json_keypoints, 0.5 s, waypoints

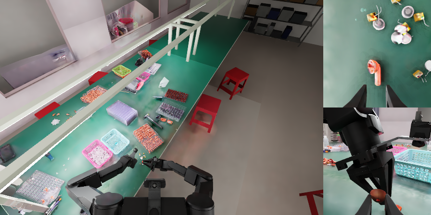R 360 105 81, 11 99 13, 99 -11 3, 13. L 383 191 32, 35 -20 -91, -49 -87 0, 20. Camera -76 -22 1215, 66 -1 -75, 1 -100 1
{"right": {"points": [347.0, -12.8, 65.4, 343.2, 107.4, 80.8, 376.4, 103.6, 81.9]}, "left": {"points": [341.2, 215.6, 141.8, 373.6, 174.2, 32.1, 393.1, 208.6, 32.0]}}

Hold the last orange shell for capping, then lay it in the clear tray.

{"right": {"points": [346.9, -12.5, 65.5, 345.3, 107.3, 81.1, 374.2, 104.1, 82.0]}, "left": {"points": [345.5, 212.0, 121.5, 378.7, 172.2, 11.8, 396.6, 203.1, 11.8]}}
